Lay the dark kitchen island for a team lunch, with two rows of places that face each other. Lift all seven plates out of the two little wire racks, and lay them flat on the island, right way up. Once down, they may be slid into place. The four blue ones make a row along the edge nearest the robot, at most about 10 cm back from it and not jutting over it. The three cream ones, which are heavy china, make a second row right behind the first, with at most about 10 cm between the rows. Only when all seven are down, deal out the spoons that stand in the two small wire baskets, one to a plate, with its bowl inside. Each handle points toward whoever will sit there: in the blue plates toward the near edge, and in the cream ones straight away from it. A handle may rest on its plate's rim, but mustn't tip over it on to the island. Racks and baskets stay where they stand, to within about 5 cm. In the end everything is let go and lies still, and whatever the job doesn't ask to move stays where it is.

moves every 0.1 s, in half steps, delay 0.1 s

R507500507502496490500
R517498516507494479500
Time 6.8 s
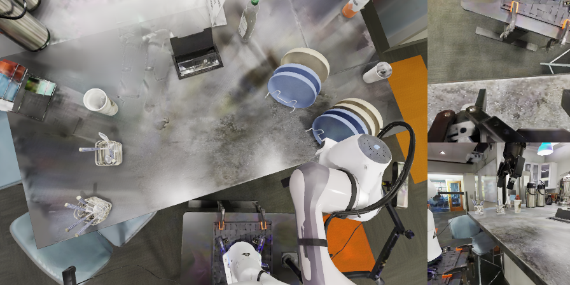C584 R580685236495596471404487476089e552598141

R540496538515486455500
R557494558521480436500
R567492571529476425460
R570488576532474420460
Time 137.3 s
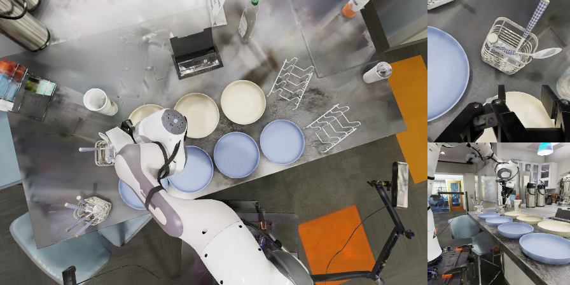C584 R424700271438578490457477587048e529613183

R375510501445532523500
R408522506458522517500
R435530512469516511500
R464532518481508507500
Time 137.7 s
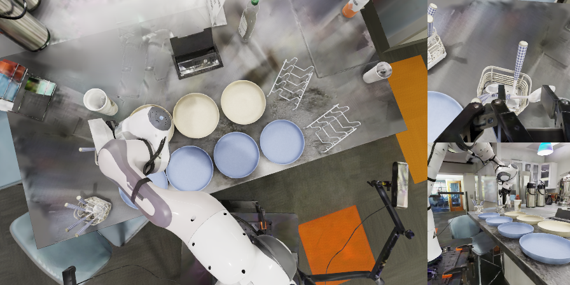C584 R407698268429568484472494596048e525618188

R481528521486506504500
R489526520490504503500
R493524519492502503500
R495524517492502503500
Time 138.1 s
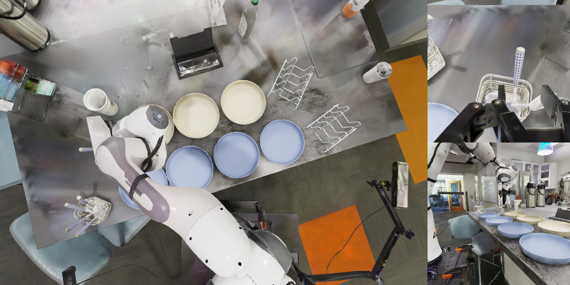C584 R404699268427567483475498597048e523620191

R494526515492500501500
R496526513494500501500
R498520510
R501510506
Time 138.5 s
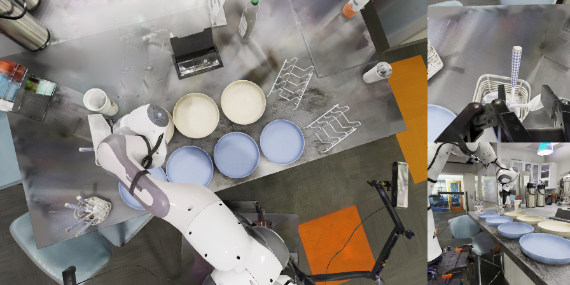C584 R403701270427566482476500597048e523622192

hold
R504496499
R506496497
R505500495
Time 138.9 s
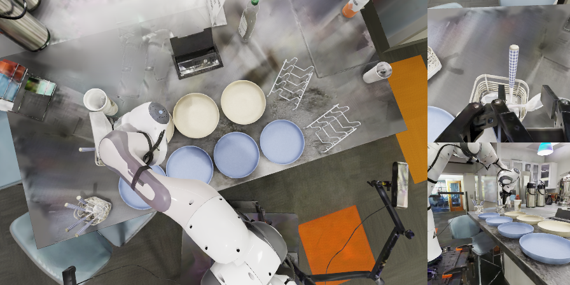C584 R403702271426564481476501597048e523624194

R505502495
R505502495
R505502495
R505500495
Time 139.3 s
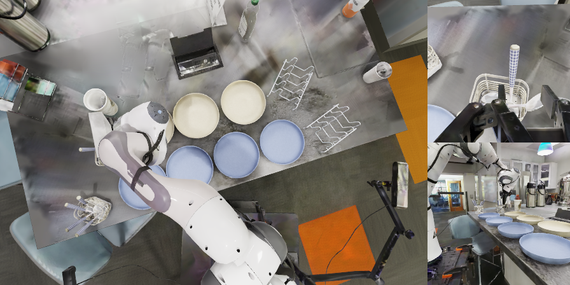C584 R403702271427565481475500597048e523624194

R505500495
R505500495
R493500491
R482498487
R456502476
R433506470502500500500
R421524474
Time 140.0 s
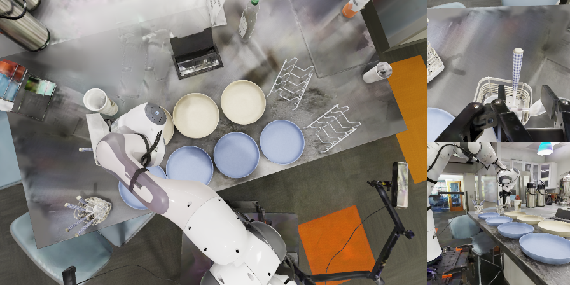C584 R401702268427565480474502597048e522624194

R415540487
R423550502504504501500
R431552513505504503500
R444546521505506503500
